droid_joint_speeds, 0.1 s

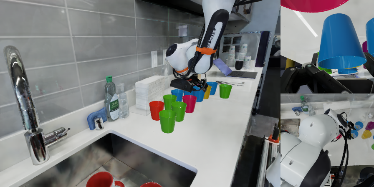R joints -30 23 -3 -124 -74 136 134, 426 -420 96, -18 -69 -70, 96 -27 2, 77. Camera 103 470 375, 63 -71 -31, -75 -66 -4

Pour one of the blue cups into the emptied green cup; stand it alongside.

[-0.24, -0.42, 0.00, -0.08, 0.53, 0.24, -0.97, 0.58]
